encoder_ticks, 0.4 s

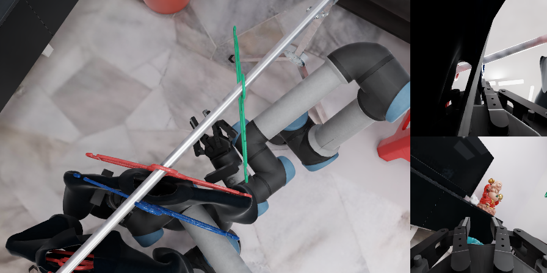R joints -116 -113 131 -124 -196 42, 219 -41 526, 83 -49 26, -55 -67 50, 36. L joints -206 -115 130 -119 -259 31, 250 223 710, -30 -7 95, -11 99 4, 8. Camera 83 202 1869, 8 -15 -99, -89 -46 0
728,764,3542,635,-179,2530,36,-297,737,3528,696,-897,2402,8

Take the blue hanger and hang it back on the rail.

866,768,3618,724,-534,2842,36,-309,695,3549,714,-901,2404,0
